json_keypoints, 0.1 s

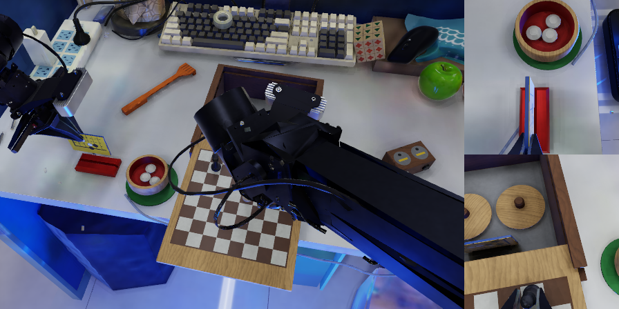R 412 -56 130, 66 -16 -74, -25 -97 -1, 11. L 440 282 93, -3 -57 -82, -100 5 0, 3. Camera 75 -28 605, 57 8 -82, 13 -99 0
{"right": {"points": [333.4, -36.6, 218.0, 416.2, -41.0, 129.9, 408.5, -70.7, 129.6]}, "left": {"points": [443.6, 349.8, 191.6, 429.0, 282.3, 92.8, 451.5, 281.1, 92.9]}}

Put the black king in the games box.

{"right": {"points": [332.6, -37.4, 236.5, 413.8, -47.0, 148.1, 408.8, -66.4, 147.9]}, "left": {"points": [443.5, 349.9, 191.4, 430.2, 282.4, 92.6, 450.2, 281.3, 92.7]}}
